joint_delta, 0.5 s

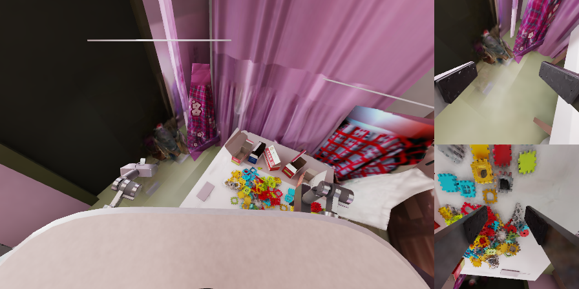R joints 99 -88 -68 -95 -2 104 88, 301 -433 160, 0 -1 -100, -94 34 0, 57. L joints -80 -89 104 -102 16 45 -19, 554 424 211, 75 0 -66, 0 -100 0, 94. Torso joints 228. Base. Camera 59 -3 1037, 63 0 -78, 2 -100 2

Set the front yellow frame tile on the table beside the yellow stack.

done
